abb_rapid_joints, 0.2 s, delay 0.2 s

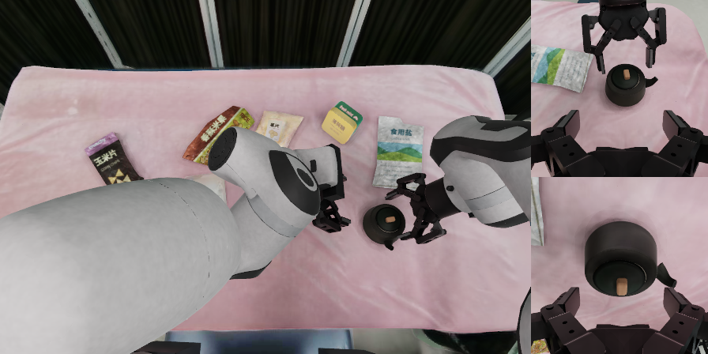R joints 7 8 -26 -146 39 129 -17, 374 -301 86, -10 49 -86, -98 -20 0, 85. L joints -34 6 -9 -138 -85 152 76, 380 -164 173, 3 -69 -73, -100 -4 1, 85. Camera 150 -8 862, 37 1 -93, 4 -100 1
T_ROB_R: MoveAbsJ [7.0,7.8,-25.9,-146.3,38.5,129.3,-17.0], vmax, fine, tool0;
T_ROB_R: g_MoveTo 84.9;
T_ROB_L: MoveAbsJ [-34.1,6.2,-8.7,-137.9,-85.3,151.6,75.8], vmax, fine, tool0;
T_ROB_L: g_MoveTo 84.9;

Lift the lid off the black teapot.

T_ROB_L: MoveAbsJ [-34.3,9.4,-9.3,-135.6,-91.0,152.2,80.7], vmax, fine, tool0;
